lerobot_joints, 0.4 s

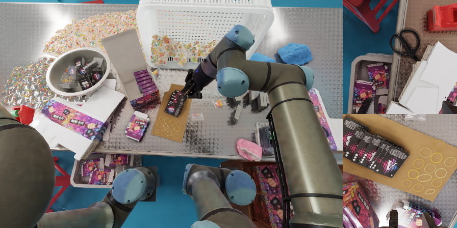R joints 82 -105 116 -94 -65 -108, 369 -9 253, -7 43 -90, -99 -16 0, 27. L joints 147 -81 88 -98 -90 143, 191 744 268, -1 1 -100, 100 8 0, 71. Camera 34 38 852, 37 2 -93, 1 -100 -2
{"right_j1.pos": 81.8, "right_j2.pos": -105.2, "right_j3.pos": 116.3, "right_j4.pos": -93.7, "right_j5.pos": -65.2, "right_j6.pos": -107.9, "right_grip.pos": 31, "left_j1.pos": 146.8, "left_j2.pos": -80.6, "left_j3.pos": 88.3, "left_j4.pos": -97.9, "left_j5.pos": -89.7, "left_j6.pos": 142.7, "left_grip.pos": 81}

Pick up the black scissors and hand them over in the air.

{"right_j1.pos": 81.8, "right_j2.pos": -105.2, "right_j3.pos": 116.3, "right_j4.pos": -93.7, "right_j5.pos": -65.2, "right_j6.pos": -107.9, "right_grip.pos": 32, "left_j1.pos": 150.6, "left_j2.pos": -71.9, "left_j3.pos": 96.0, "left_j4.pos": -113.8, "left_j5.pos": -90.0, "left_j6.pos": 128.0, "left_grip.pos": 23}
